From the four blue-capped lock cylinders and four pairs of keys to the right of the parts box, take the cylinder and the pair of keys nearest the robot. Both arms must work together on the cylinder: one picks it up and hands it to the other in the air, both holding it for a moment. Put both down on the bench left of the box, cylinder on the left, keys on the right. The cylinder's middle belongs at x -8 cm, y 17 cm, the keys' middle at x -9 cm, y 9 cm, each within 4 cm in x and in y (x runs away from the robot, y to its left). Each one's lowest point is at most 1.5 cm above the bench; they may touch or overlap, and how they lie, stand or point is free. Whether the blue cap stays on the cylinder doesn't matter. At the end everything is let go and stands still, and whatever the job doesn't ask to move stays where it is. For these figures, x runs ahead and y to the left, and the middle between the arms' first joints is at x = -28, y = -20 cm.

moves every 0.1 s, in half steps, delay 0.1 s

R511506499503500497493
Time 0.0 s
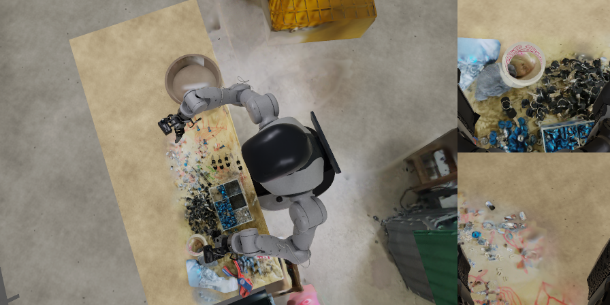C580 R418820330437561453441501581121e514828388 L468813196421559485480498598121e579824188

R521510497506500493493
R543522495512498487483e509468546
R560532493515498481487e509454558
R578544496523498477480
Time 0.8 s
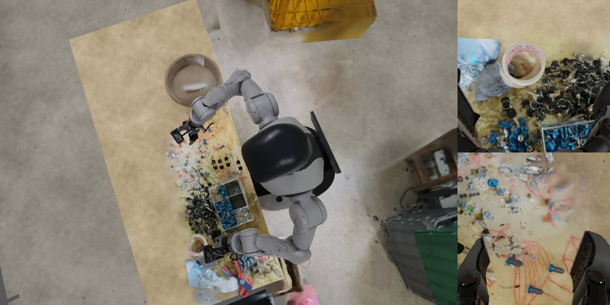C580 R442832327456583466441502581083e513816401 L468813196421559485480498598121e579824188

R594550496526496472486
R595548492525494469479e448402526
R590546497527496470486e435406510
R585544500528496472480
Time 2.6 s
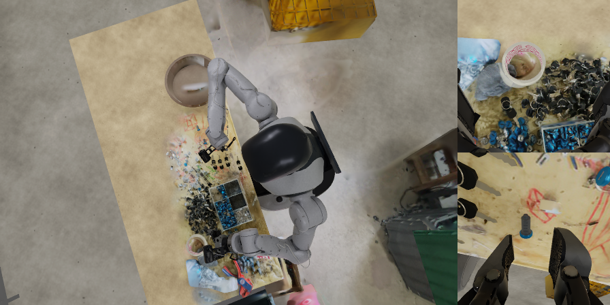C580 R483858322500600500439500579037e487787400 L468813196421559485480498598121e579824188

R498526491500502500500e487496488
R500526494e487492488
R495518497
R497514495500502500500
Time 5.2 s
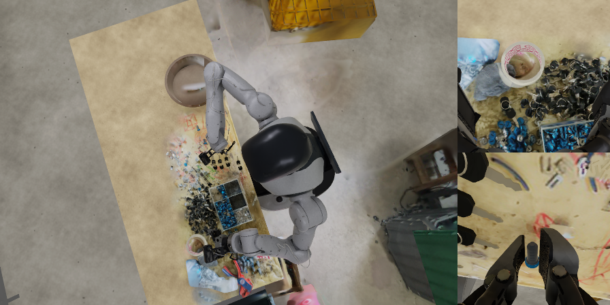C580 R483866319501600500441500581014e484787396 L468814196421559485480498598118e580824188

R487458472488500505490 L500514556511508499487e508482479
R478454457479498509490 L501518568513512499480
R471454445470498511490 L500520581515514500487
R469458438466498512490 L502524587517514498480e498504506
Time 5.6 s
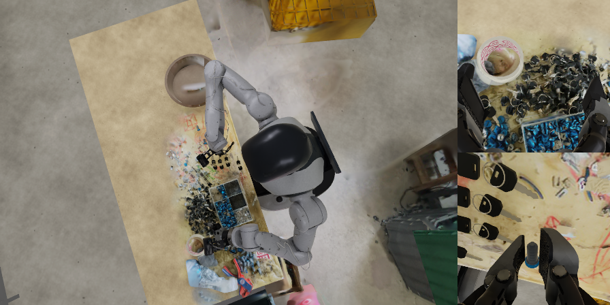C580 R480858312497599489440507580014e484785397 L468816208420560495486490599098e580823187

R466462433464498511490 L501524591519514499487e498502501
R466464431462498511490 L501524589517516498480
R466464433462500511490 L503524592517516498487
R465466437464500511490 L503524592516514500480
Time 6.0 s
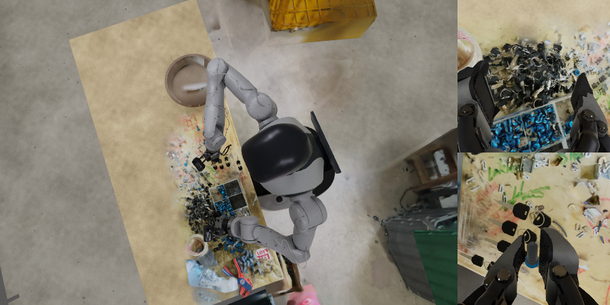C580 R473850297489592463437523575014e487786399 L468821225421560510496478597075e579825190

R465466435464498511490 L502524594518514501487
R465466435462498511490 L502524594519514499480e495518526
R465466435462500511490 L503526592519516497487e493516527
R467468436464500509490 L502526587517514498480
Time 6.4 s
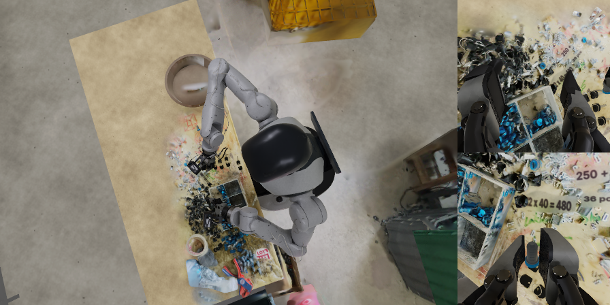C580 R466842283482577439434537565014e488788400 L469825243423558526505466594052e578829196

R468466432464498509490 L502524585517514498487
R471470439466498510490 L502522577515512498490
R475474446469498508490 L501520566513510499500
R481482462478498505490 L502514546509508498500
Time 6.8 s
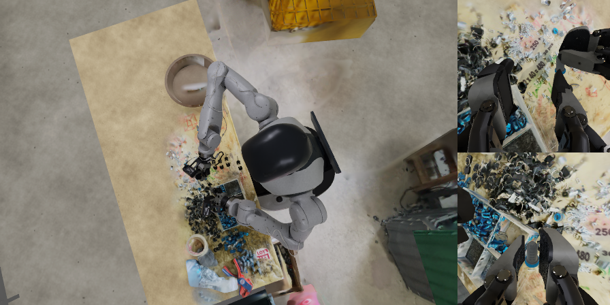C580 R459835270478558421430547554014e487792398 L469829259426555539513456589036e577833202

R486488474487500503490 L503510528505504497500
R493492486493500502490 L499504510
R500496494 L499502504
hold
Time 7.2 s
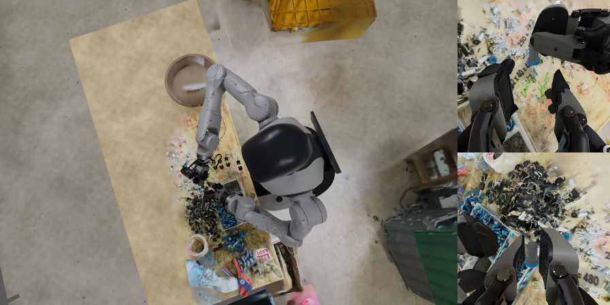C580 R457833266478550416429550549014e486794396 L469831264427554542515453587035e577834205

hold
L485508509
L476518514501502502500
L482516512
L487514509
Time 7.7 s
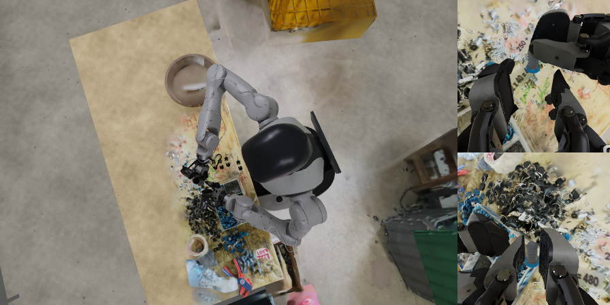C580 R457833266478550416428550549014e486794396 L466833266427553543516453587035e575834206

L485510510
L483510510
L485508509
L490506506
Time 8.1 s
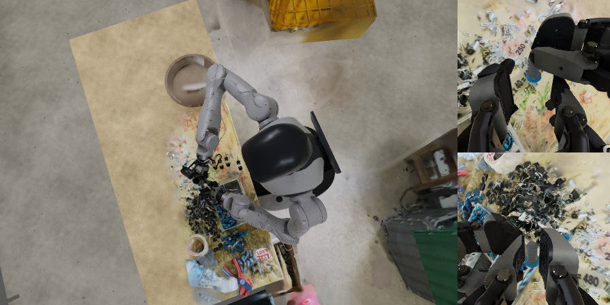C580 R457833266478550416428550549014e486794396 L463835267427553543516452586035e574835208

L493506504
L493506504
L490506506
L490506506
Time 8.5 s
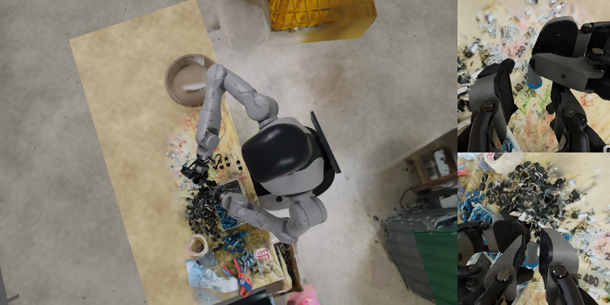C580 R457833266478550416428550549014e486794396 L461837268427553543516452586035e572835209

L493502504
hold
hold
hold
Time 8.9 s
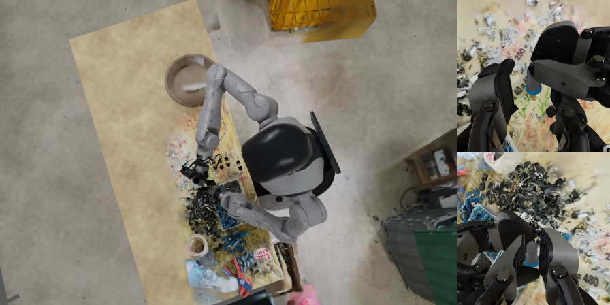C580 R457833266478550416428550549014e486794396 L460837269427553543516452586035e571835209

hold
L502502501500500500465
L502502501500500500465
L501502498500500500477
L501500502501500498485
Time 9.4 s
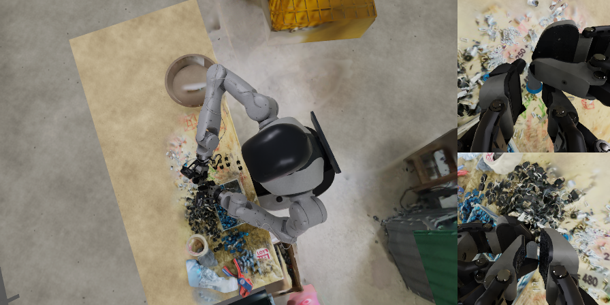C580 R457833266477550416428550549014e486794396 L460837269427553543516453587016e571835209

L501500502501500498485
L501500502500500500485
hold
hold
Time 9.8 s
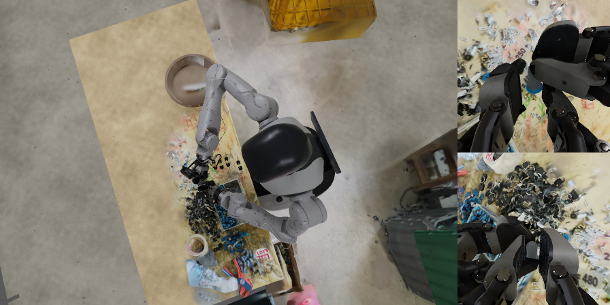C580 R457833266477550416429550549014e486794396 L460837269427553543516452587016e571835209

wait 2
R501500498500500500521
R501500498500500500521
R500500500500500500517
hold
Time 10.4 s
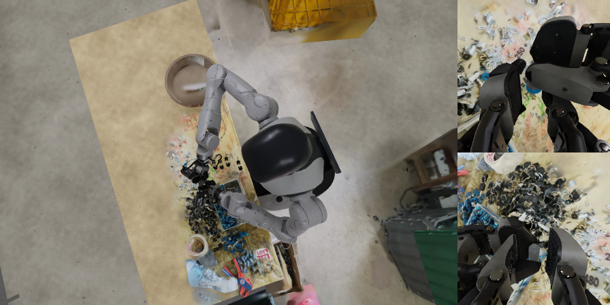C580 R457833265478550416428550549031e486794396 L461837269427554543516453587016e571835209

R497502503 L497498495
R498502501 L497498495
L499498498
R498500501
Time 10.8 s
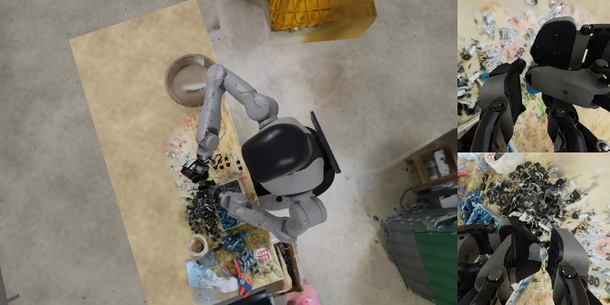C580 R457833266478550416428550549033e487794396 L460837269427553543516453586016e571835209

R499500502
R501494511 L502500494
R505488520 L507500489499500498490
R512482532502498501500 L522502473494502490490
R516480541504496501500 L532502457491502487490
R524488543509490504500 L545500431486500484490
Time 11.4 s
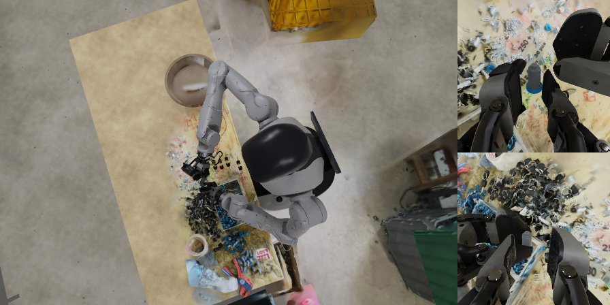C580 R459830270479551417428550549033e489791400 L464837266430558543515454587016e572834206

R531496541513486505500 L559502418483500477490
R539508531517478507500 L566498408481502476490
R543516524521474508500 L566498406481502476490
R547522519523472508500 L567500402482500475490e523432411
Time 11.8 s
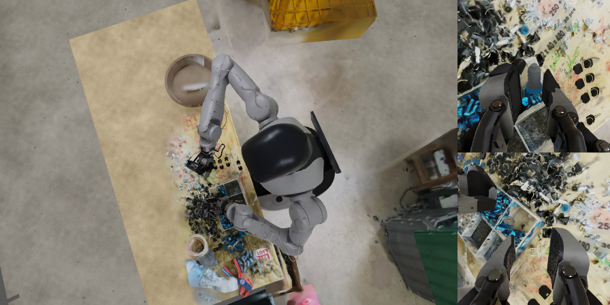C580 R466831277487559420421542544033e493786404 L476838250442573536510462592016e576828194

R549522517523472508500 L567500402482500475490e526420408
R550524515523470508500 L568500398477502475490
R550522513523470508500 L567500402478502474490
R550522513525470507500 L567500404480502474490e537414439
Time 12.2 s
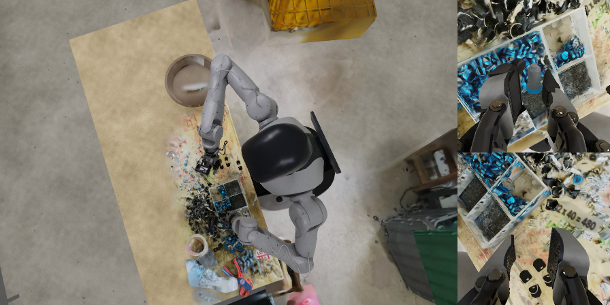C580 R475836281498571430411531533033e491786403 L491839231459587527505472596016e582814179

R552522514525470507500 L567500402480502474490e542400441
R552522514523470508500 L572506401480500474490
R552522514521468508500e478522474 L576510408481500476490
R552524514523468508500e476524467 L583522420485500478490e567380474
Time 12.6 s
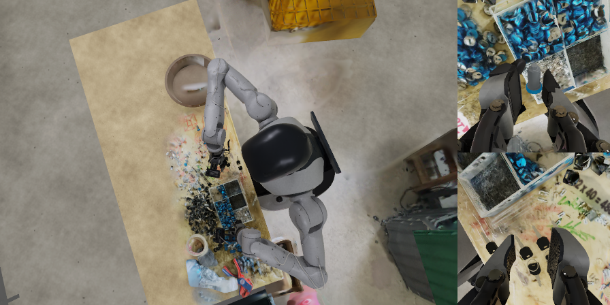C580 R485841285508583445404521518033e486788398 L505839213476596516503484599016e590796170

R553524512523470506500 L587528428485502479490e562330475
R555524512523470506500 L596538432485502479490
R552522514523468508500 L603544440487502480490
R554522514523468508500 L602550448494496484490
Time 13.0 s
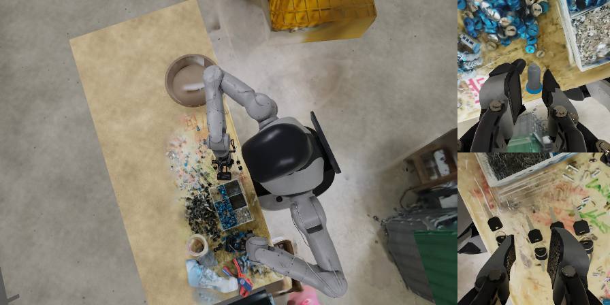C580 R495846289513592462401514501033e481791391 L522845199489599506504495600016e603780168

R554522514523468506500 L601550446492496483490
R552524514523468506500 L582552457493498486490e561488535
R550524513523468508500e459486429 L565554465495500488490
R546522512521472506500e460474432 L543556476498498493490
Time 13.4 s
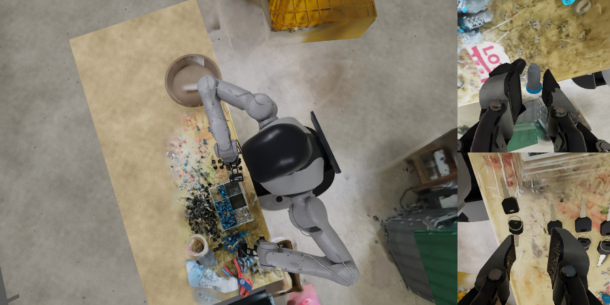C580 R505851293515597481402511482033e474794380 L539855189498600500504500600016e617785177

R538518514519476507500 L526554486
R526512511513482505500 L514544493e495464486
R521510506510486503500e480474459 L509534496e485456478
R510506503506494502500e482462473 L509520496
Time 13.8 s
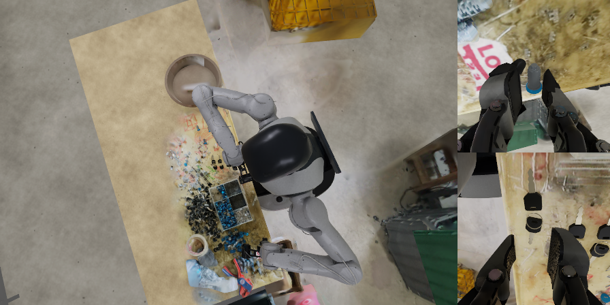C580 R512855295513599494406511469033e469791369 L543864187499600500502500600016e620783178

L507512498
R496500501 L502506499
Re497490497 L501504498e493490494
Re499490498 Le493490494
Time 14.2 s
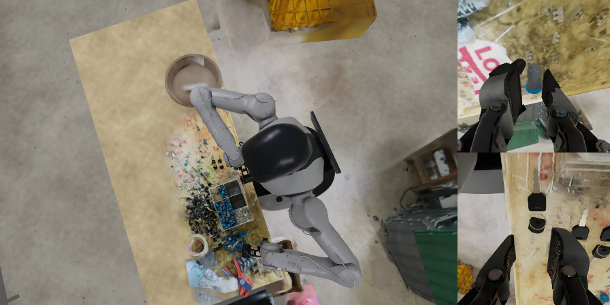C580 R513855295513599496406511467033e467786366 L544866187499600500503500600016e619780177

hold
hold
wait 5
R501506496497500503500 L500500500500500500521
R502512492497498505500 L500500500500500500521
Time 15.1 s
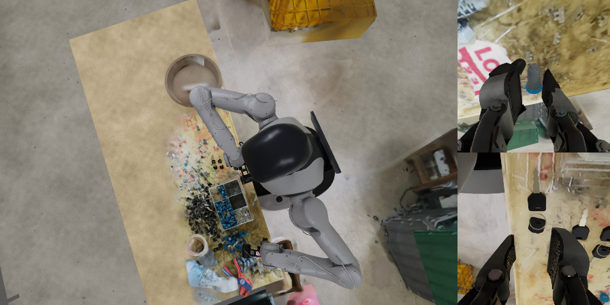C580 R512855295512599496406510468033e466785365 L544866186500600500502500600017e618779176

R509524490494498507500e492482475 L500500500500500500518
R510534486494498509500e490480468 Le494486492
R504538491495496511500 L500490500e495484495
R506538491496498507500 L502482501
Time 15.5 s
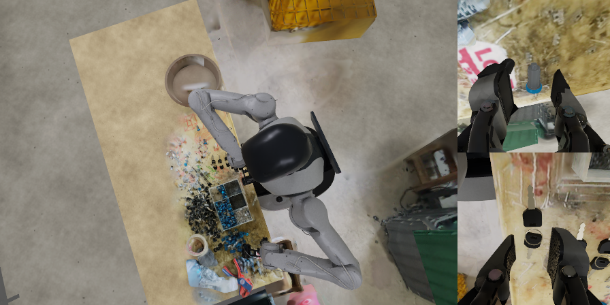C580 R513860292506599491406503467033e465783361 L544866186500600500502500600035e618778176

R507532496 L497464497499502502500
R506526500499498502500e495490480 L494452490500500506500
R502518501e494480482 L485436471500500515500
R499510502 L478428457501500521500e539504533
